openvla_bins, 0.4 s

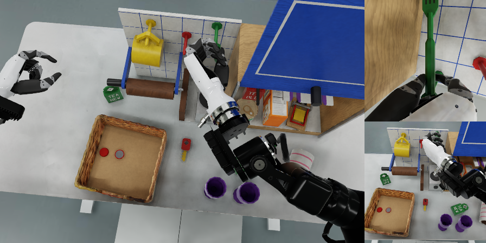R 85 -158 593, 44 -78 44, -89 -36 26, 6, tips -3 154 189, -4 164 211, -19 118 166, -41 124 160, -62 131 156. L -301 -128 660, 83 -29 48, -30 -95 -6, 25, tips 13 120 201, 14 165 216, 27 115 170, 49 119 164, 70 124 158. Camera 757, 1 -32 -95

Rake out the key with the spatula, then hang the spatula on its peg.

128 130 127 128 128 128 0 128 128 128 128 128 128 128 128 128 128 128 128 128 128 128 128 128 128 128 128 128 77 128 128 128 128 128 128 128 128 128 128 128 128 128 128 128
